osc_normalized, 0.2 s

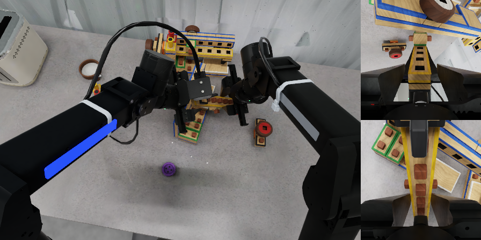R 454 -107 129, 16 31 -94, 94 23 24, 31. L 415 -20 204, 34 -63 -70, 94 24 24, 52. Camera 134 1 757, 37 3 -93, 8 -100 0

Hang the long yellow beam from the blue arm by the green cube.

[-0.003, 0.002, -0.007, 0.000, 0.000, 0.000, 1.00, 0.031, -0.076, -0.087, 0.000, 0.000, 0.000, -0.11]
